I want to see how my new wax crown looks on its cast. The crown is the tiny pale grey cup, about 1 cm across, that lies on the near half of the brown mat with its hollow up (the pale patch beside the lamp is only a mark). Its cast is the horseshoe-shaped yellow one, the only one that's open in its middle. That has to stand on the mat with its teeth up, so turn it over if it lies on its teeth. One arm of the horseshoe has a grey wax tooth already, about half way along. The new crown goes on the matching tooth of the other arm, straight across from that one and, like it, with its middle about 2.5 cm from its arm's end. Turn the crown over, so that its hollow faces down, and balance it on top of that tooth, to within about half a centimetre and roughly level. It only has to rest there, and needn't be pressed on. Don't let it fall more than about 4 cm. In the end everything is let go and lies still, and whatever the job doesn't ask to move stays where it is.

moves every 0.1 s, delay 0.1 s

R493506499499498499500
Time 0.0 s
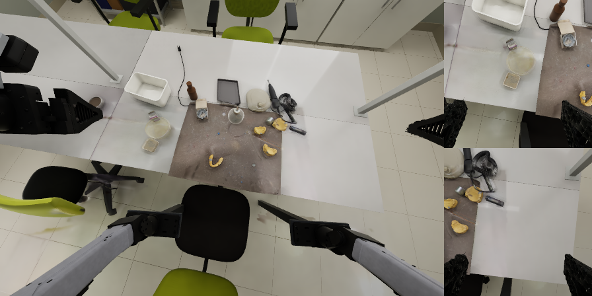C574 R605558274503590544600501492094 L425556284499587549600503497094

R487511499498495499500
R476519498496491498488
R471520498497489497488
R469520498498488496494
R469520498499489495491
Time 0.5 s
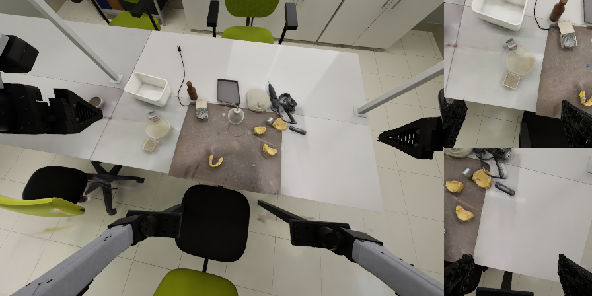C574 R596567273498594535600501505083 L425556284499587549600503497094

R470520499499490495491
R470521500499490496495
R480513501501494497500
R480514501501494497491
R477516501500493497491
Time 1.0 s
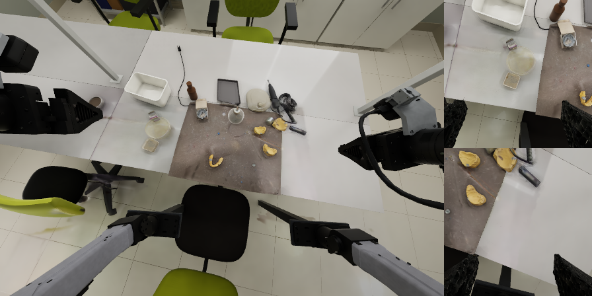C574 R583577271496596527597498523072 L425556284499587549600503497094

R470522500499490497495
R477516501499493498500
R477518503499493497490
R475521504498493497490
R469529501496490496495
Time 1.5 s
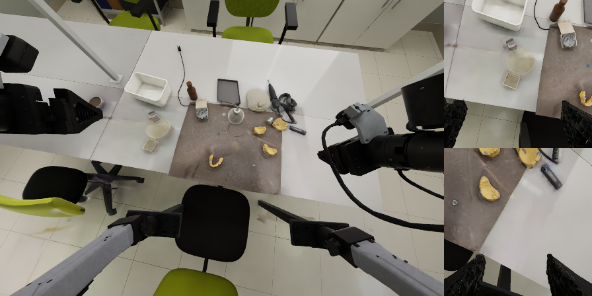C574 R573585269495597523593496537059 L425556284499587549600503497094

R476523502496493497500
R477522502497493497491
R475522503497492497491
R469528500496490497495
R475524500496493497500
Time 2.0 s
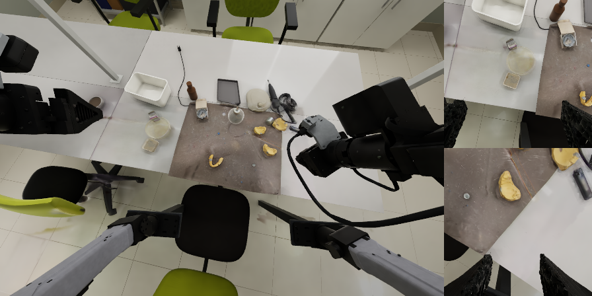C574 R561595268496599515586495551048 L425556284499587549600503497094

R476524500496493497491
R474524500496492498491
R469528499495489497495
R475523499496491498500
R474524499496491498491
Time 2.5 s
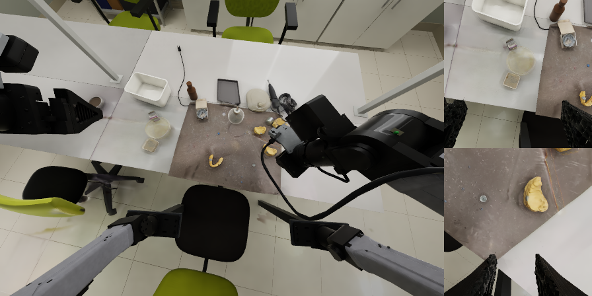C574 R550605267499600507578496563039 L425556284499587549600503497094

R472523499496490498491
R469526498495488498495
R472521499496489498500
R476514502498491500494
R478509504499493502494
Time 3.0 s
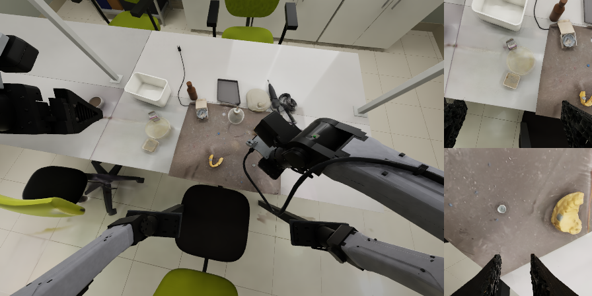C574 R542616265504600500569497572029 L425556284499587549600503497094

R480509503499494502500
R483508502498495501500
R484506501498495501500
R485505501498496502500
R487504501498496502500
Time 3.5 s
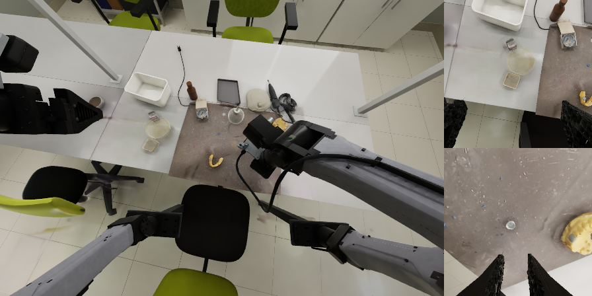C574 R537621266505600499565497576025 L425556284499587549600503497094

R489504500498497502500
R490505500499497502500
R490505500499497502500
R492504499498498502500
R494504498498498501500
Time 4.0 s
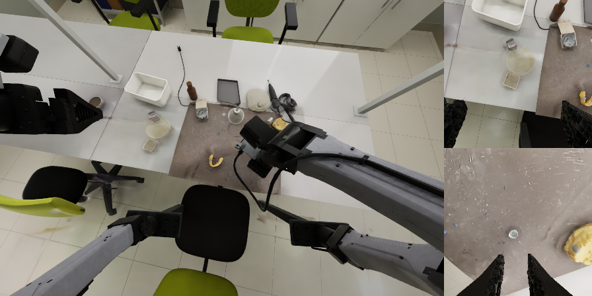C574 R535622267504600500564498577025 L425556284499587549600503497094

R495502497
R495501497
R496501497497498500500
R496502496497498500500
R496501498
R496498499
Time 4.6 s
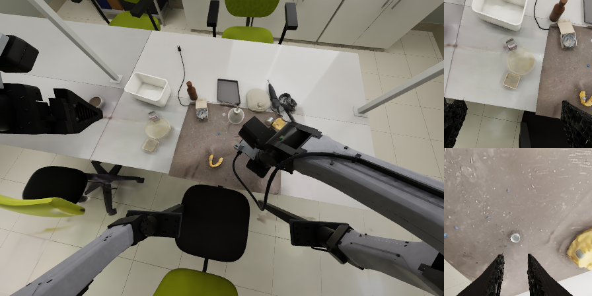C574 R535624267504600498563499578025 L425556284499587549600503497094

R498497500
R500498499
R502500498
R502500498
R502500498
R502500498
R503500498
R502500498
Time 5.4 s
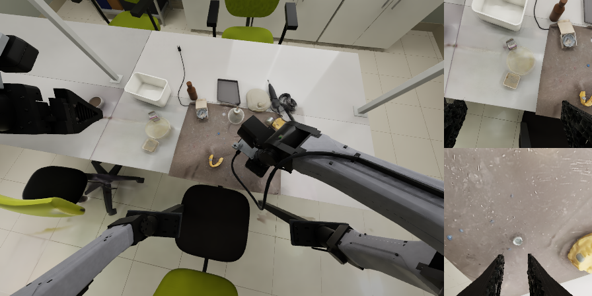C574 R533623267502600498562500578025 L425556284499587549600503497094

R502500498
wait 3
R500502500
R500505500
R501510501
R501514501
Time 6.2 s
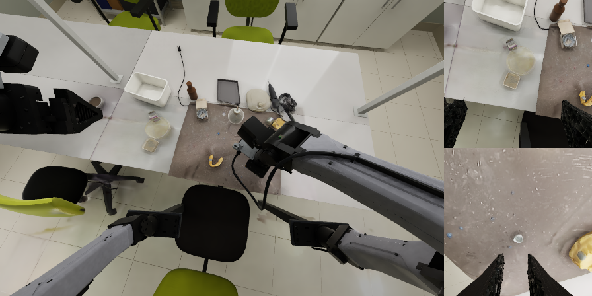C574 R534623266503600497562500578025 L425556284499587549600503497094

R501515501
R501516502
R501516502
R500516503
R500516503
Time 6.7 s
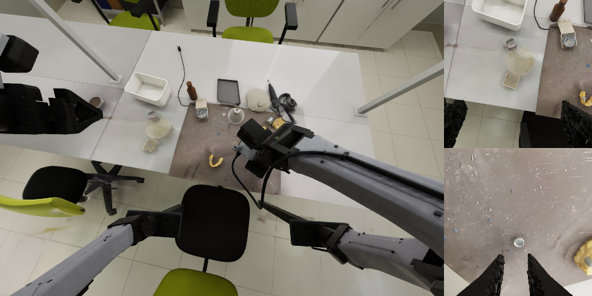C574 R534626266504600496562500579025 L425556284499587549600503497094

R500515504502501502500
R500515504502501502500
R500512504
R500510503
R500508503
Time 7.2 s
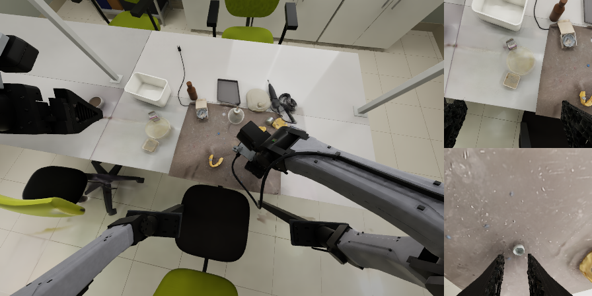C574 R534629266504600496562500579025 L425556284499587549600503497094

R500507502
R500507502
R501507502
R500506502
R499503502
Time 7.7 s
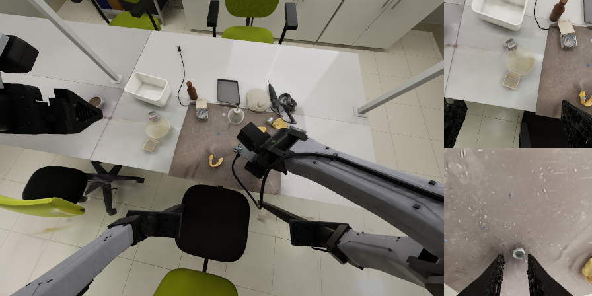C574 R534631266504600497562500579025 L425556284499587549600503497094

R499501503
hold
hold
hold
R502500500
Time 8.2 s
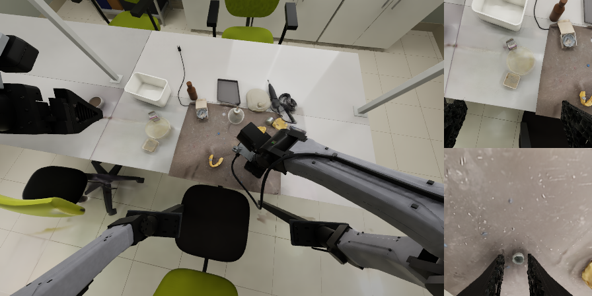C574 R534631267502600498562500578025 L425556284499587549600503497094

R502500500
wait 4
R501500499500500500495
R501500499500500500495
R501500499500500500495
R500499500500500500495
R500499500500500500495
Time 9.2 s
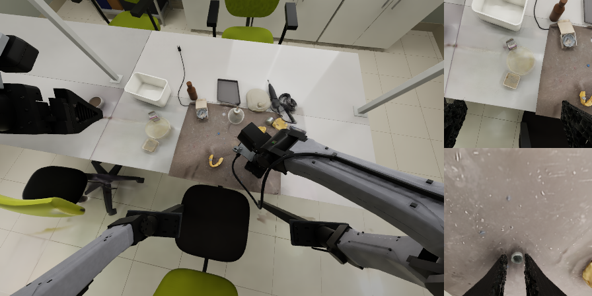C574 R534631266503600498562500578019 L425556284499587549600503497094

R499499500500500500495
R500499500500500500495
R500499500500500500495
R499499500500500500495
R500499500500500500495
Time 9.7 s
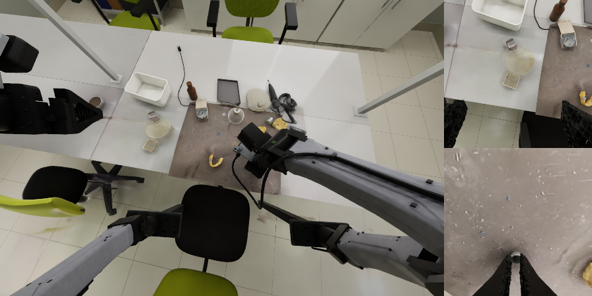C574 R534631266503600498562500578011 L425556284499587549600503497094

R500499500500500500495
R500499500500500500495
R500499500500500500508
hold
hold
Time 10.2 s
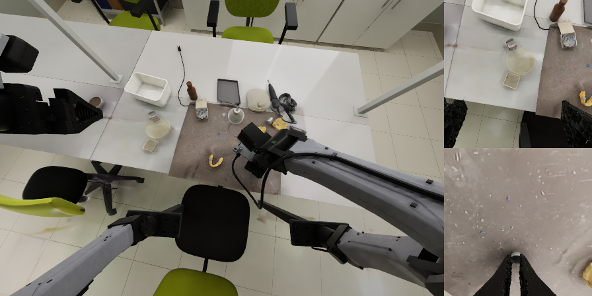C574 R534631266503600498562500578010 L425556284499587549600503497094

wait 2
R499494500 L504502500501502499500
R499489500 L508505500502504497500
R499478501501499502500 L519511501506510494500
R497468502502498504500 L529511502510516491500
R494465505505497510500 L537509503515520489494
R492464508507495515500 L541506506518523487494
